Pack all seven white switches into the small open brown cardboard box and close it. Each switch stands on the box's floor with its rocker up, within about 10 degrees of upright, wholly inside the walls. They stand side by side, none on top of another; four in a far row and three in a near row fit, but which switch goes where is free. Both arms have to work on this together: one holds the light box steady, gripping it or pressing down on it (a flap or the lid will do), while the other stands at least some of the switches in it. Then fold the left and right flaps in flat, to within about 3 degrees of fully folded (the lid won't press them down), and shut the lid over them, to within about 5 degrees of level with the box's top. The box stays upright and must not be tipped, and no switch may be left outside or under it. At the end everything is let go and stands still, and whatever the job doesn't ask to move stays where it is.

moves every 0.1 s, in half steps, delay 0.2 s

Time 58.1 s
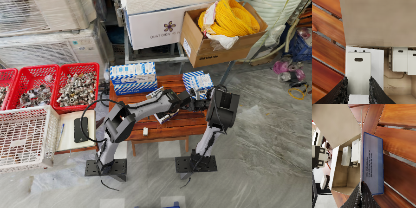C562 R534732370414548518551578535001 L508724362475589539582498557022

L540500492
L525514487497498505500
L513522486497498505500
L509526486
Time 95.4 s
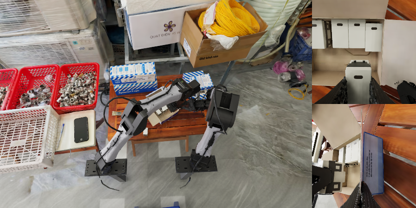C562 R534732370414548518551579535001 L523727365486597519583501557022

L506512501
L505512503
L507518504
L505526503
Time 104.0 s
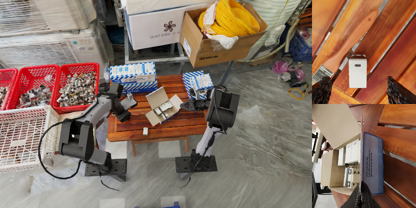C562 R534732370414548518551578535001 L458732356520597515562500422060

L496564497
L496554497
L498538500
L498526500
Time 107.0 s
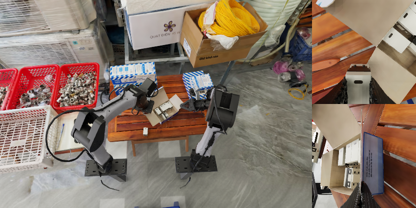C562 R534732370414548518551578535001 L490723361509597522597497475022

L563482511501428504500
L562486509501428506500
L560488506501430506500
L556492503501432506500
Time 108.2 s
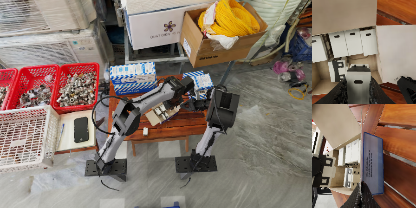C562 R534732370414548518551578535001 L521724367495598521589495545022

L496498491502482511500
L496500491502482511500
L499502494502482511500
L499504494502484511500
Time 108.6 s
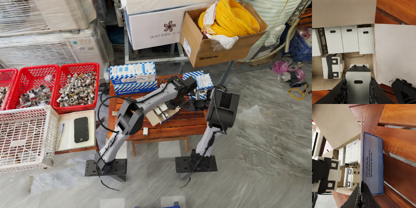C562 R534732370414548518551578535001 L523725367494598520586495551022

L493502493502488513500
L487498491502492513500
L486494491502494511500
L486492491504496511500
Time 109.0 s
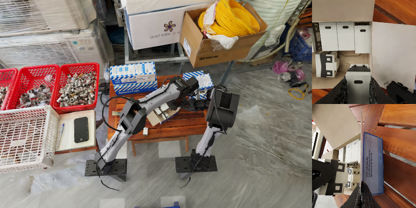C562 R534732370414548518551578535001 L524726367493598519583496555022

L487492491504496511500
L486492491504496511500
L489494494502496509500
L491494496501498506500
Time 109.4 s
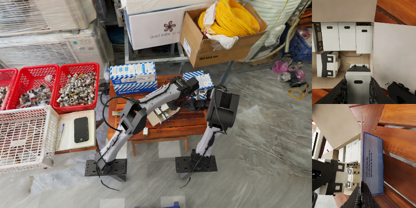C562 R534732370414548518551578535001 L524726366490598519583498556022

L494496501
L496500501
L498504500
L500504500
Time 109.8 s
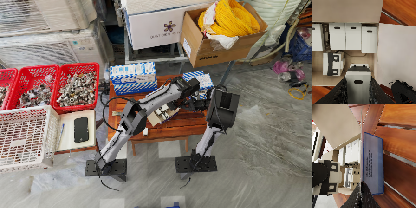C562 R534732370414548518551578535001 L523725366488597520582499557022

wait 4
L502514500
L502528498
L504528499
L504522501
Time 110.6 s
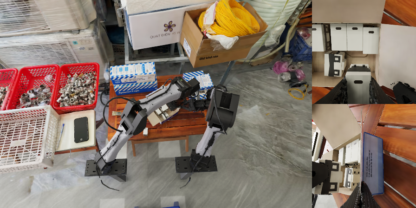C562 R534732370414548518551578535001 L522726366487597519582500557022

L509510504
L509508504
L507510504
L507508504
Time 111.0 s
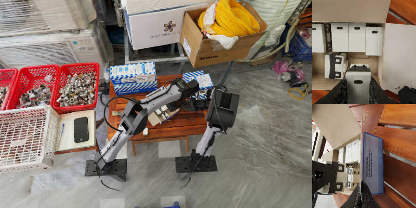C562 R534732370414548518551578535001 L522727366486597519582501557022

L506520501
L506528501
L504534501
L507530504
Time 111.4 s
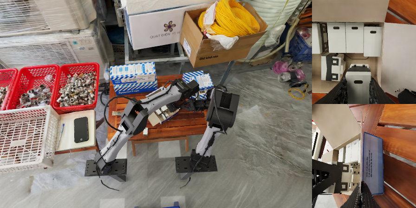C562 R534732370414548518551578535001 L522731366486597519582501557022

L507520504
L507516504
L505516503
L506518501
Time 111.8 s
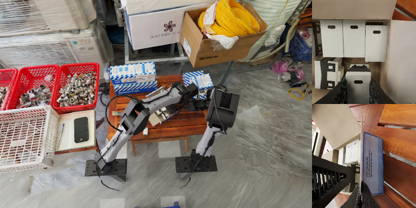C562 R534732370414548518551578535001 L522735366486597519582501557022

L506512501
L504514501
L504516501
L502520500
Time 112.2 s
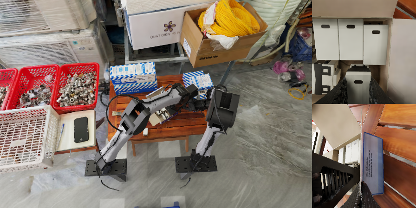C562 R534732370414548518551578535001 L523737366487597520582500557022

L502516500
L502514500
L500510498
L500506498
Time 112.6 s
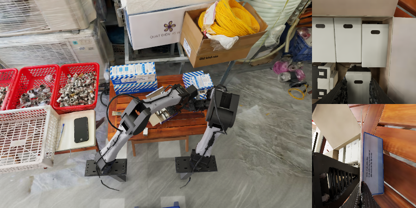C562 R534732370414548518551578535001 L523739366487597520582499557022

L500506498
L500504498
L500504498
L500504498
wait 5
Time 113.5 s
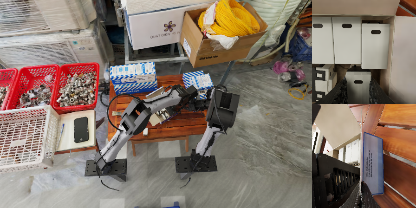C562 R534732370414548518551578535001 L523740366487597520583499556022

L500500500500500500514
L500500500500500500511
L500500500500500500507
hold
hold
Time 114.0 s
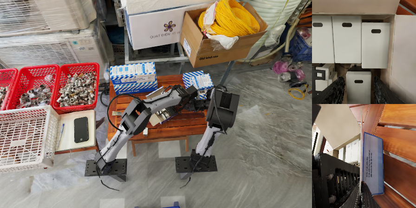C562 R534732370414548518551578535001 L523740366487597520583499556033

hold
L498496500500500500504
L495492497
L495484497
L498472500
L500454502
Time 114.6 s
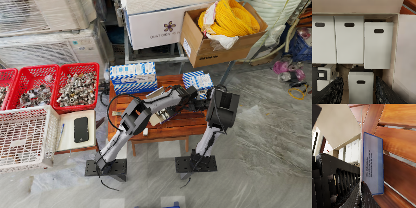C562 R534732370414548518551578535001 L522740365486597519583501556036

L500440500
L500428500
L498422500
L479428485501500496493
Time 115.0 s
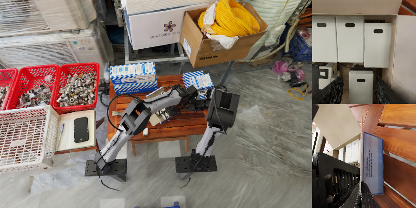C562 R534732370414548518551578535001 L523737366487597520583499556036

L459432473502498492493
L441444457503500484478
L450442463510500473481
L480444480513500468490
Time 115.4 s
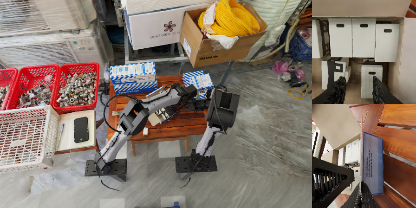C562 R534732370414548518551578535001 L516735361484597517583504556022

L497458493515500466488
L504474499513500468488
L497480495510500471500
L502472500510500471500
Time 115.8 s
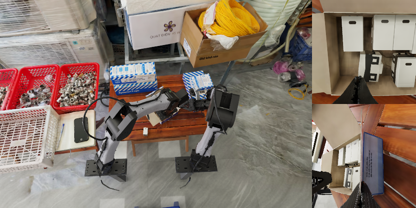C562 R534732370414548518551578535001 L510734355491598520583496556000

L508464510510500471500
L512464513510500473500
L512470513509500475500
L508474510509502477500
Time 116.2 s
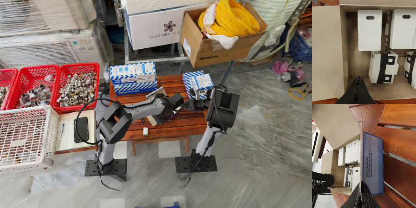C562 R534732370414548518551578535001 L508736353497598522582490557000

L509476508508502479500
L508472512508502479500
L512466513508502479500
L513462515506502481500
